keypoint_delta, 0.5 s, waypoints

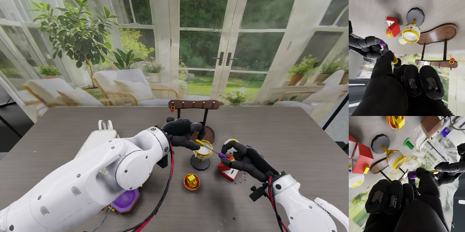R 159 434 274, -97 15 20, -20 -1 -98, 14, tips -12 -138 204, -2 -152 194, -10 -118 108, 4 -115 107, 15 -113 96. L 83 385 289, 76 64 -13, 26 -11 96, 11, tips -6 147 194, 0 152 179, -8 128 111, 4 125 96, 20 119 86. Camera 616, 0 68 73, 100 0 0

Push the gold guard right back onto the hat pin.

R500499500497502487503502514t500499500i500499501 L505502497496502490501499510t500500500i500500500
